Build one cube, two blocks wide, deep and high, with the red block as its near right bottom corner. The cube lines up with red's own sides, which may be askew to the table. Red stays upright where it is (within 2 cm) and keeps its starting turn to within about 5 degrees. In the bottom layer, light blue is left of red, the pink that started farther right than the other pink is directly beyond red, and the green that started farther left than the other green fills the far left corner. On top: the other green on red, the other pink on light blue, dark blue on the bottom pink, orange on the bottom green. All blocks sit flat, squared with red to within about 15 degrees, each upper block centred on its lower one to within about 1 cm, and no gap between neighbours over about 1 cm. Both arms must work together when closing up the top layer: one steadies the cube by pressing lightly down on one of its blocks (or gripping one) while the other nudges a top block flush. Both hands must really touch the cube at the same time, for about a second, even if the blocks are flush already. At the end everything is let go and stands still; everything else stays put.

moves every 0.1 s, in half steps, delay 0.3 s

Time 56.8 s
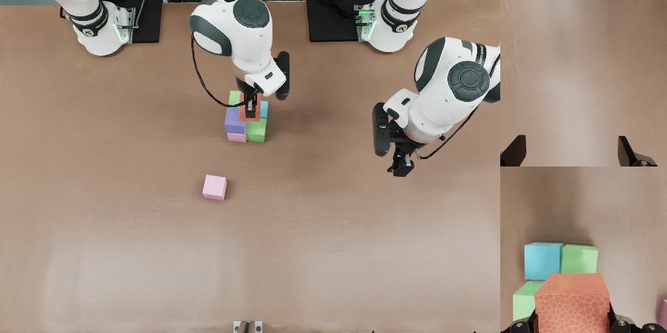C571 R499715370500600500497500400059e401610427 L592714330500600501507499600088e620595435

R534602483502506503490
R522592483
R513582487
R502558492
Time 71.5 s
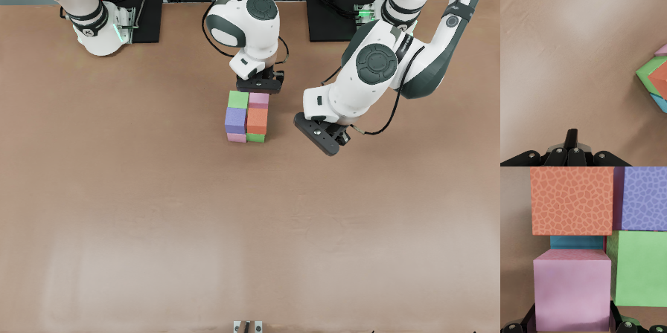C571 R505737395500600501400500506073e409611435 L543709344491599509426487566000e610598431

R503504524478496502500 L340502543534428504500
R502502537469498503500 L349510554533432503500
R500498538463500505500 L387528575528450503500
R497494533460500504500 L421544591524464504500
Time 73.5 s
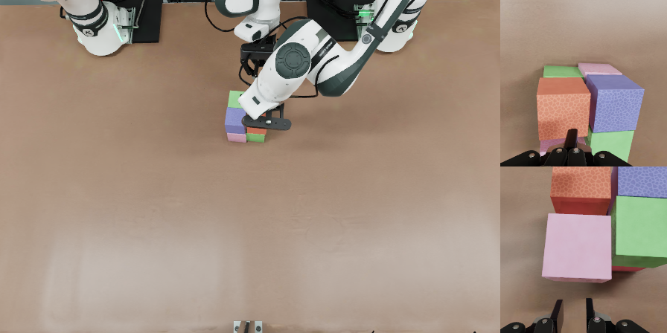C571 R506737403498593463400499503025e411609449 L502722371479595522402478502000e597605425

hold
hold
hold
hold
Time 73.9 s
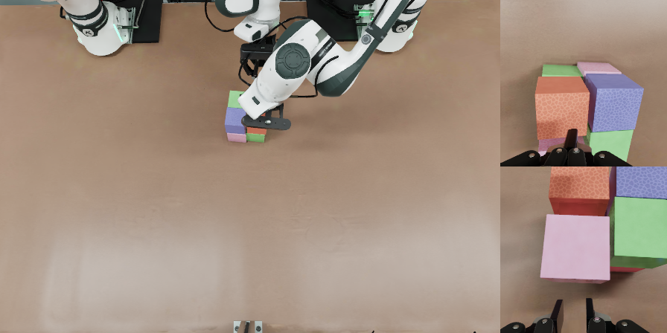C571 R506737403497593463400498503025e411609449 L502723371479595523402478502000e597605425

hold
hold
L498506497
L497516492
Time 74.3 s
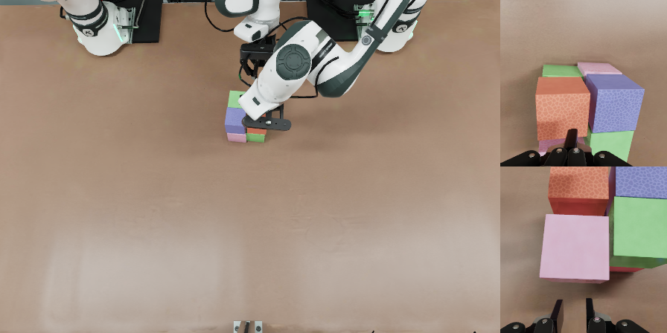C571 R506738403497593463400498503025e411609449 L502723371479595523402478502000e597605424

L497526492
L498534494
R501500497 L498532494
R500500493 L501528494
R500500488 L501520494
R499500484 L504514495
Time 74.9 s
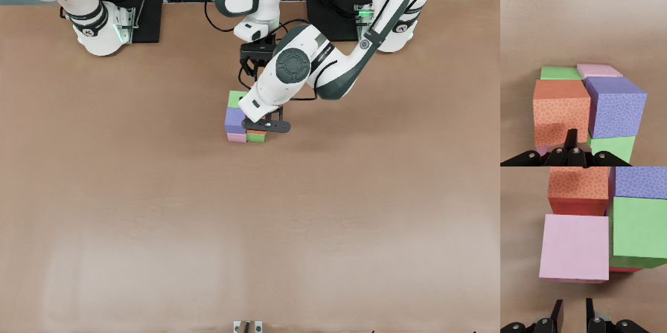C571 R506737403497593463400498503025e411609449 L501726371478595523403478501000e597606423

R499500477 L505508497
R500502474 L504506500
R500502474 L504504500
R504502476 L504504500
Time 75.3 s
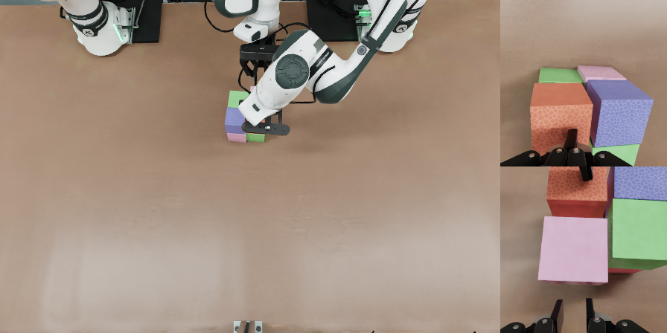C571 R505737402497593463400498504025e411609448 L501729371478595524403477500000e596607421

R506502480 L504504500
R508502483 L504504500
R509502485 L504504500
R511502484 L504504500
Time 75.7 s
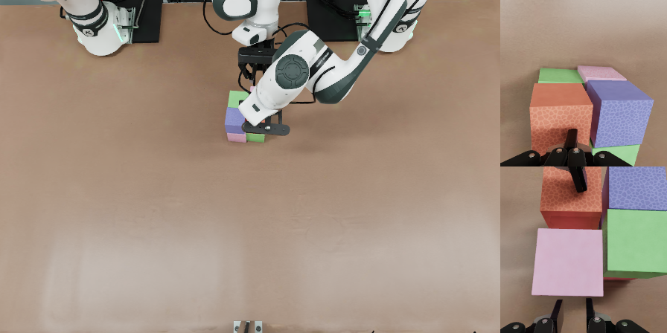C571 R504737399496593463400498505025e411609448 L501729371478595524403477500000e596607421

R511502481 L506504498
R511502481 L506502498
R513502480 L505502497
R514502481 L503500498
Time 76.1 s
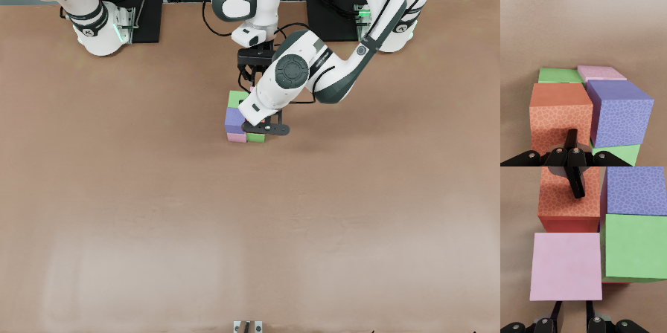C571 R504737398496593463400498505025e411609447 L501729371478595523403477501000e596607421

R516502480
R516502480
R517502482
R518502484
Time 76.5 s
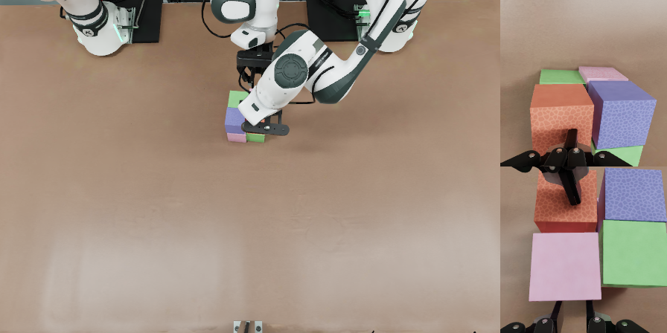C571 R503737396495593462400497505025e411609447 L501730371479595523402478502000e596607421

R518502484
R519502485
R519502485
R521504484
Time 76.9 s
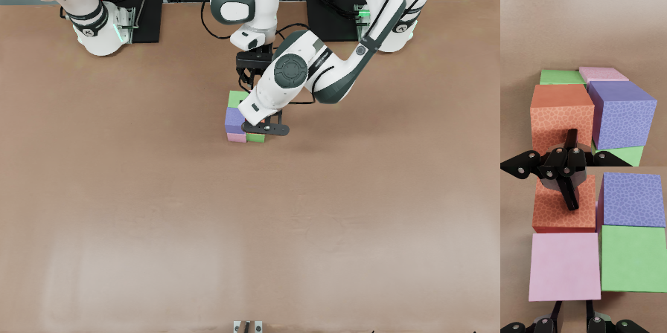C571 R502737395495593462400497505025e410609446 L501730371479595523402478502000e596607421

R519504485
R520504487
R520504487
R520504490
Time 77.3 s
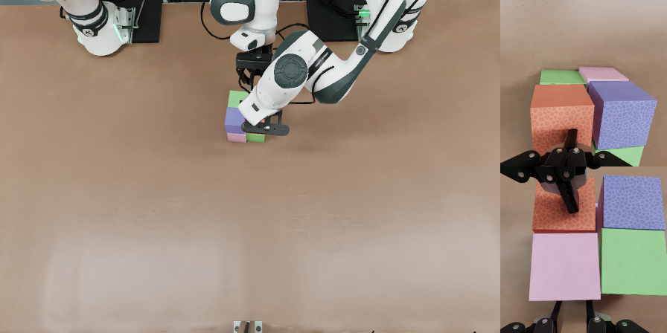C571 R502737395495593462400497505025e410609446 L501730370479595523402478502000e596607421

R520504490
R518506491
R515508493
R511510495
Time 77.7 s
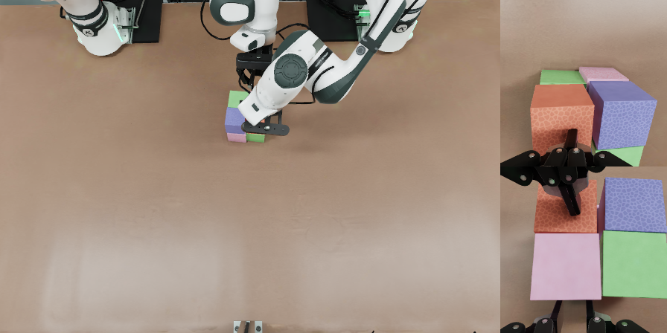C571 R503737394496593462400497504025e410609446 L501730370479595523402478502000e596607421

R509512499
R506510501
R504508502
R501504502
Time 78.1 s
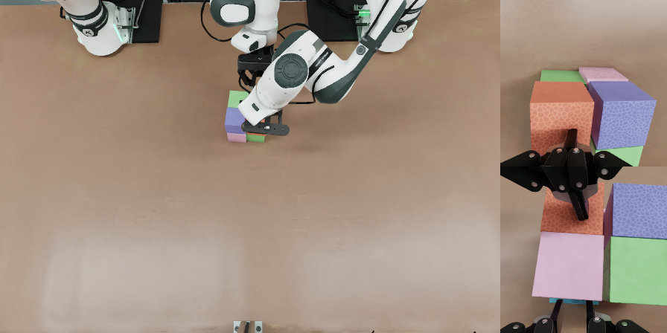C571 R504736393497593462400498503025e411609446 L501729370479595523402478502000e596607422

hold
R498498504
R498498504
R498498504
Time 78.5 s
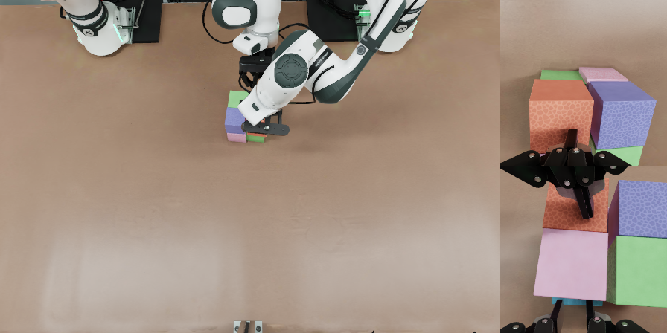C571 R505738393497593462400498502025e412610445 L501729370479595523402478502000e596607422

R498498504
R498498504
R498498504
R497496502
R497496502
R499496513
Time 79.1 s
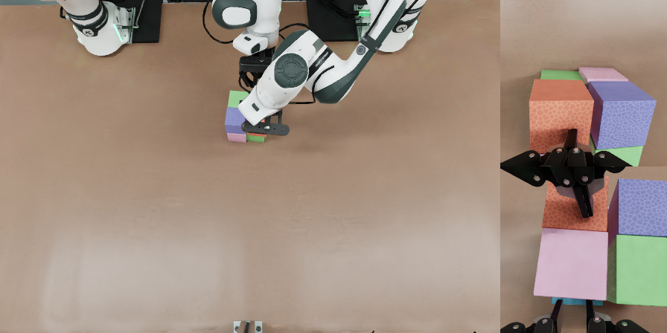C571 R505738393497593463400498503025e412610445 L501729370479595523402478502000e596607422

R499494524
R499484539 L501490502
R497474552502500496500 L501480502
R488442544508498490474 L501464494502500499526
R474412531511498484474 L502454489502500496526
R453400504515498479476 L501460464503502491523
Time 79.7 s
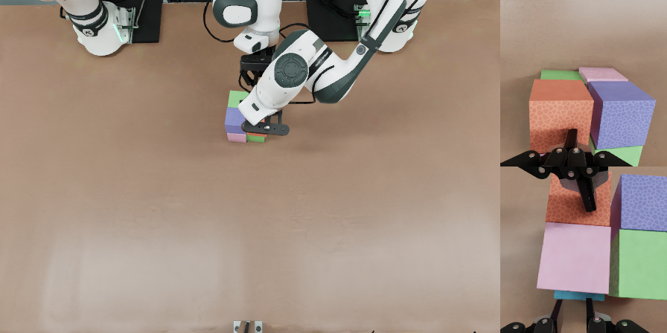C571 R506738395498593463400498502025e411610446 L501729370479595522402478502000e596607422

R432400482515496476492 L497472440505504485510
R411428462515496476500 L494490421506504480500
R399456450515496479500 L484506413508504479500
R402486447513496482500 L474526412509504480500
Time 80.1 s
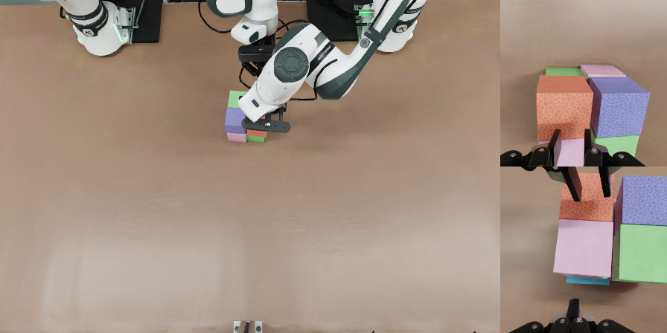C571 R507728397506595468400506501000e405605447 L503723369482596523402481504026e596606423

R412502447511496484500 L469538415510504482500
R439512463507498488500 L469560422508504483500
R462518477506498494500 L472574430507502486500
R481512500 L474588452505500490500
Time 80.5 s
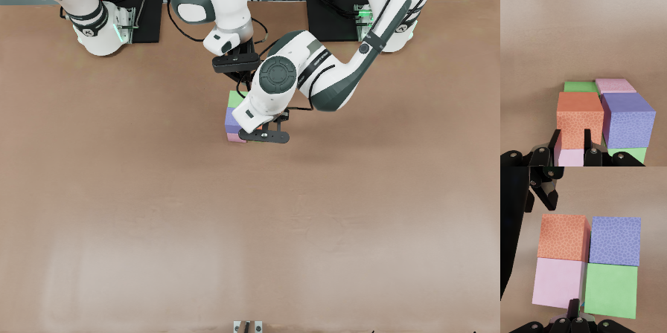C571 R496721387517595475402518500000e393598446 L506720359494597524401492508026e593611419

R494506513 L478594474506498494500
R499502517 L483580492505498497500
R499502517 L486560504
R497502514 L485538498
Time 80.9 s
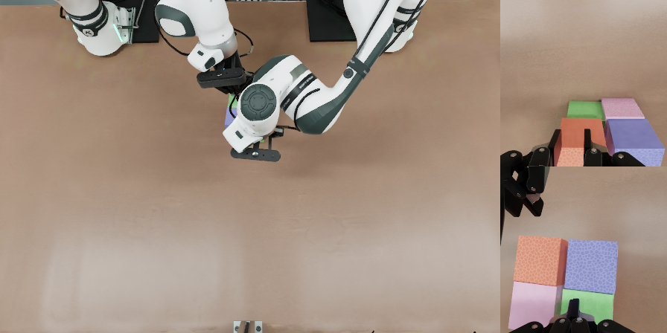C571 R489723380520595478402521501000e390597444 L504728352501597526401498510026e587621411

R497502509 L486524493
R494500506 L489518490
R495498503 L491518489
R496496500 L491518489
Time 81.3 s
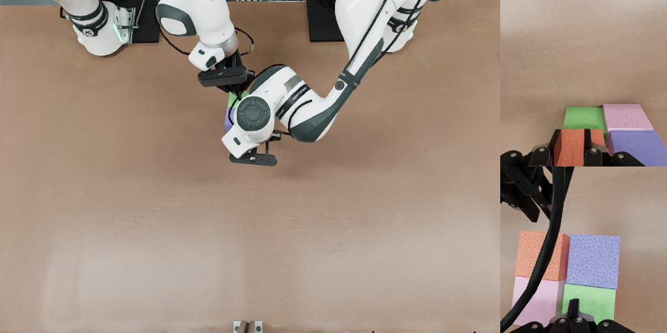C571 R490723382521595479402521500000e390597444 L504735354503596528401499511026e585626409

R498496501 L491518489
R498494501 L493516493
R498496501 L493512493
R498496501 L494504494
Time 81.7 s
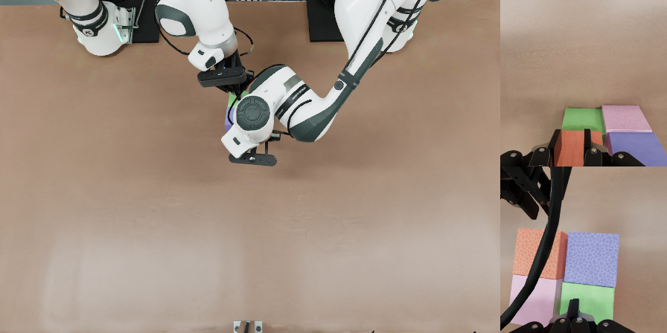C571 R490724382521595479402521500000e390597444 L503735353502596528401499510026e585626409

L494498494
L496496498
L498494501
L500496504
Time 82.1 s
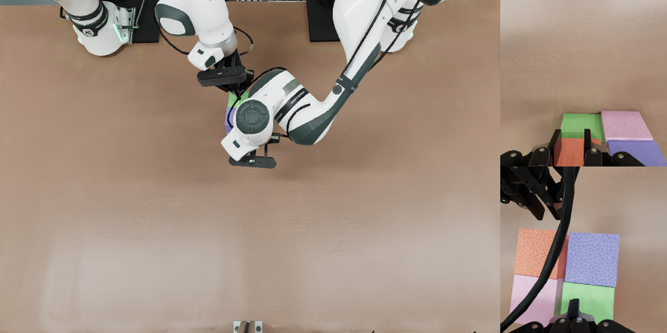C571 R490723382521595479402522500000e390597444 L503738353502596528400499509026e584627408

L502498506
L502498506
L503498505
L505498504
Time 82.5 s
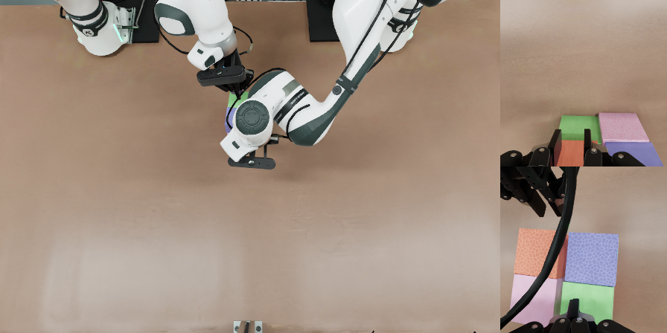C571 R489723382521595479402522500000e390597444 L502737352501596527400499509026e584628408

L504498502
hold
hold
hold
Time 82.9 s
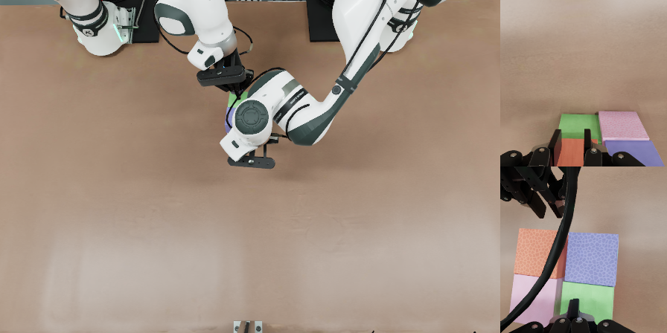C571 R489723382521595479402522500000e390597444 L502737352502596528400499509026e584628408

R500510500
R502518499
R503526501
R504534500
R507536496 L502500503
R510538494 L504500507
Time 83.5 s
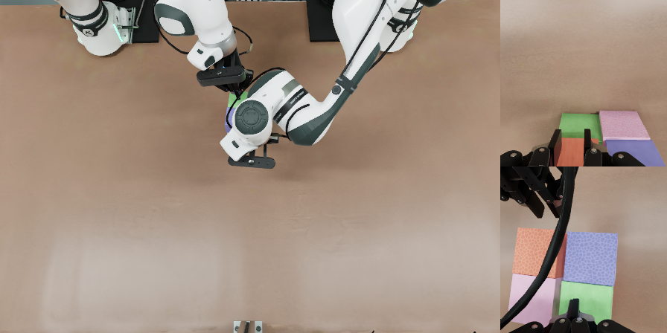C571 R489724383521596479402521500000e390597444 L502737352502596528400499509026e584628408

R513534491 L505500511499498498500
R513530491 L506500517
R513524491 L508502523499496498500
R512520490 L511502528
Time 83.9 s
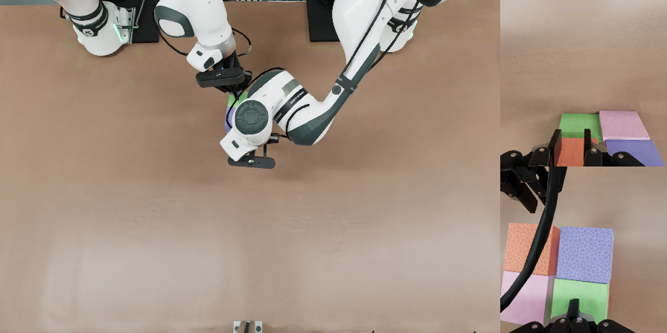C571 R488726384520596480402520500000e390597444 L502737352502596528400499509026e584628408

R512516490 L514502529
R512516490 L513500527
R512516490 L511498521
R512516490 L509496518
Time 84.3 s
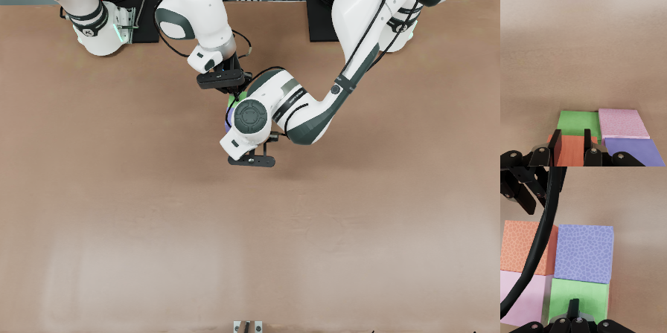C571 R488728384520596480402520500000e391598443 L502738354502596529400500508026e584628408

R511516491 L508496516
R508512490 L507498515
R506506491 L507498515
R505502492 L507498515
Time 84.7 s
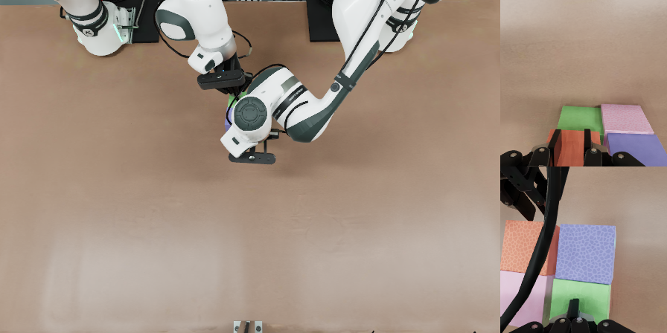C571 R489729384521596480402521500000e392598443 L503738356503596529400501508026e584626409

R504502495 L507498515
L506498513
L506498513
L506498513
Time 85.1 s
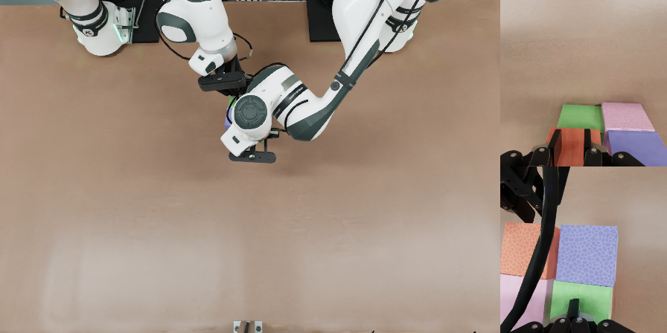C571 R489730383521595479402522500000e393599442 L503737357503596529400501508026e584626409

L506498513
R497502502 L507498515
R497502502 L510500515
R497502502 L508502512
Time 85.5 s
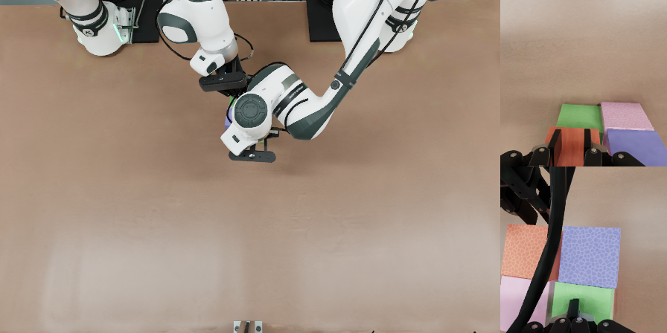C571 R490729382521595478402522500000e393599442 L502737357503596528400500508026e585625410

R497502502 L505504508
R496502500 L502504503
R496502500
L496502500
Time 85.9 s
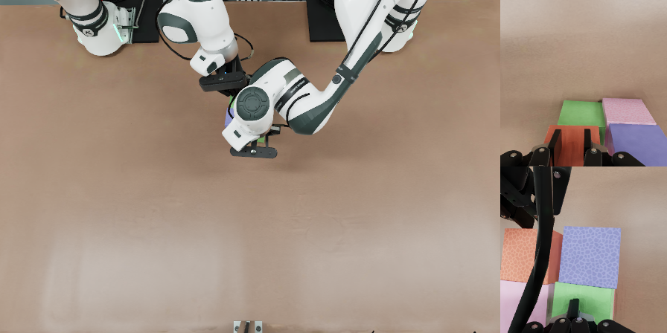C571 R490729382521595478402522500000e393599442 L504737359503596526400501508026e586622411

L494500499
L494500499
L494500487
L494500475
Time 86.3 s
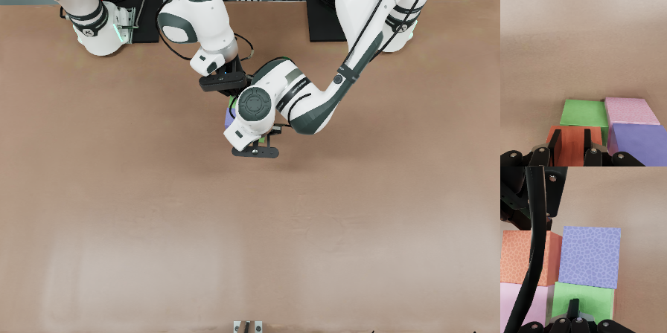C571 R490730382521595479402522500000e393599442 L504737359502596527400500507026e586622411

L494498457500498500500
L493498441501496502500
L508500445503478501522
L524504456503462501522
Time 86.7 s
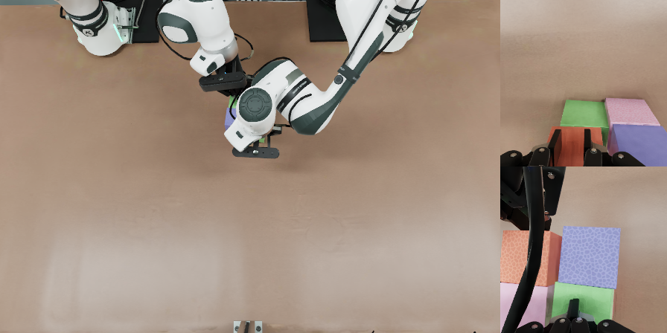C571 R490730382521595479402522500000e393599442 L504737358502596527400500506026e586622411

L540508470504446500520
L548506479503438501506
L555502493503436501500
L562496503503434501500
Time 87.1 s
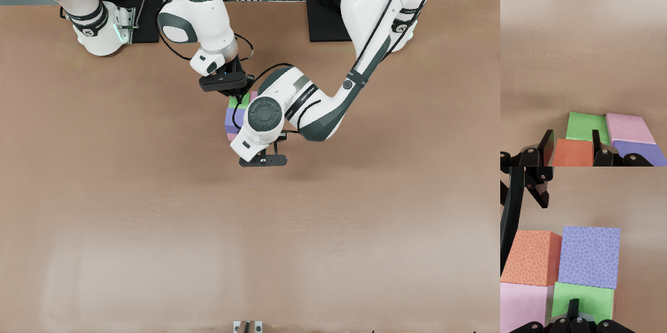C571 R490730382521595479402522500000e393599442 L507736351498596526400499494044e587622410

L560490516504434500500
L558488524504434500500
L551490536504434500500
L544492543502434499500
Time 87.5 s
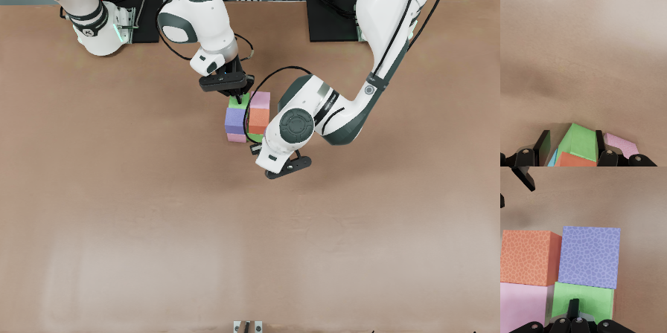C571 R490730382521595479402521500000e393599442 L513737347487596526408498461048e592619410

L537496557502434499500
L532496568502434499500
L523496580503436501500
L517496589501436502500
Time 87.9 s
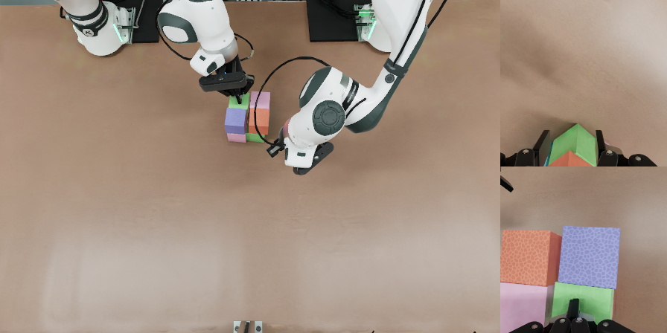C571 R490730382521595479402521500000e393599442 L520737350477595522427498432048e597611416

L508494597501436502500
L505494601502436503500
L497494599502440503500
L493494593502444506500
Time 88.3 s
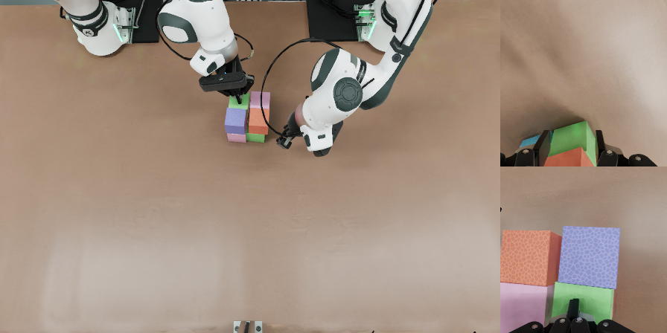C571 R490730382521595479402521500000e393599442 L523738359469594514455499411048e600604424

L479492568502464503500
L467492545501482502500
L466490522500494500500
L469488508
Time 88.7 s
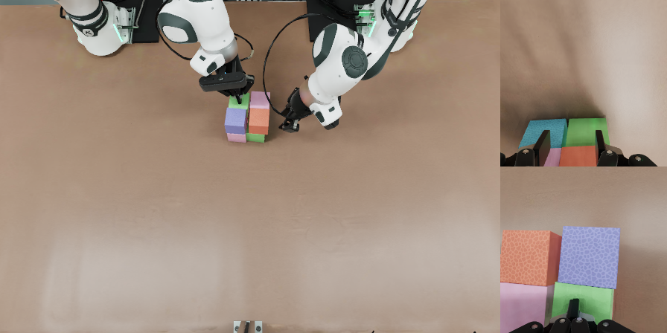C571 R490730382521595479402521500000e393599442 L523739371464593505486499401048e601599433

L477490505
L479490504
L479492504
L480492506
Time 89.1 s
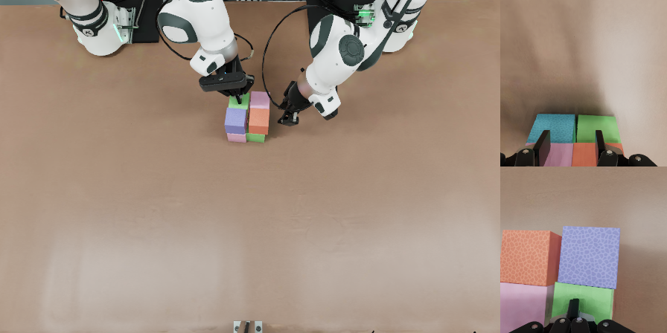C571 R490730382521595479402521500000e393599442 L522739375463593502492500400048e601598435

L479492504
L482492502
L490494499
L496498498
hold
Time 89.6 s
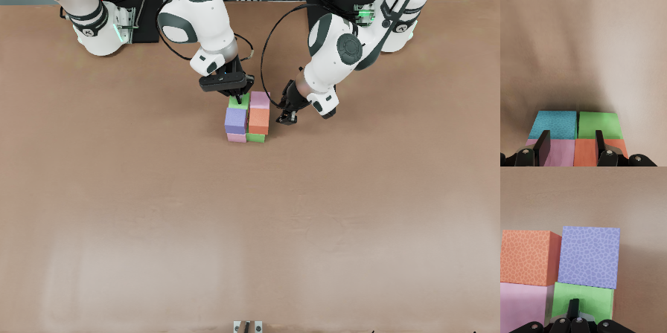C571 R490730382521595479402521500000e393599442 L520738375463593502492499400048e601598435

L504502500
L504502500
L504502500
L504502500
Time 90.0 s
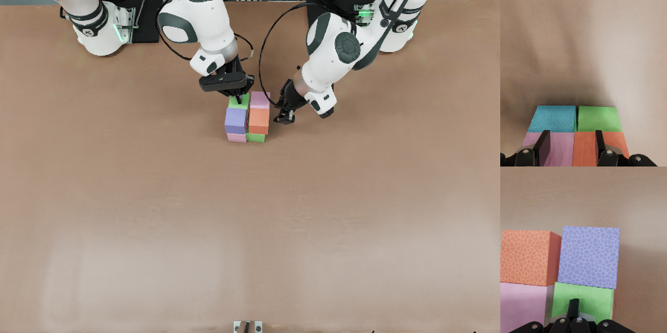C571 R490730382521595479402521500000e393599442 L518738375463593502492499400048e600598436

L504502500
hold
hold
hold
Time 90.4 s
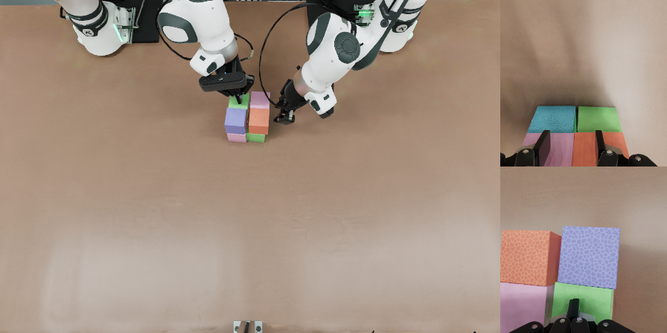C571 R490730382521595479402521500000e393599442 L519738375463593502491499400048e600598436

hold
hold
L496500500
L491500501
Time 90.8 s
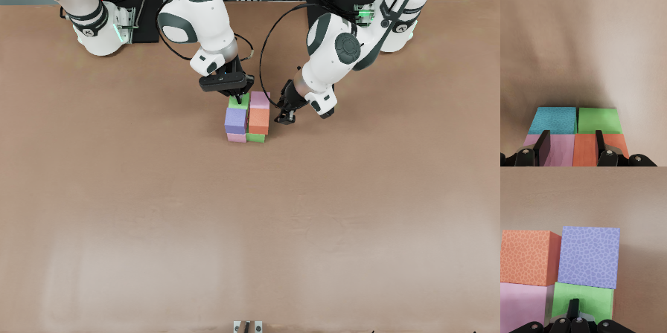C571 R490730382521595479402521500000e393599442 L519738375463593503491499400048e601598435

L487500501
L482500502
L478500502
L474502505
L474504505
L475506506
